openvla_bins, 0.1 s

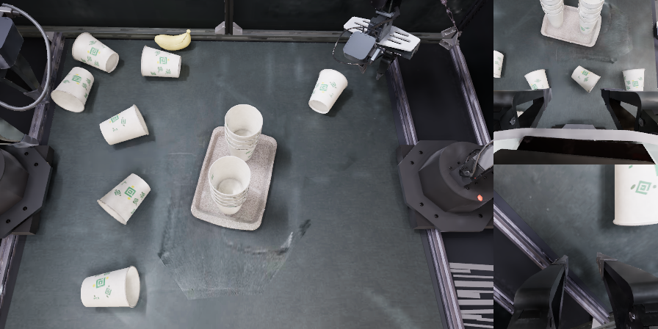R 286 -211 791, 8 60 80, -76 -48 44, 30. L -297 -64 485, 44 35 83, 4 91 -40, 63. Camera 711, 5 -40 -92

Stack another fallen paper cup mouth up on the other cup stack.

129 128 134 121 126 130 115 128 128 128 128 128 128 255
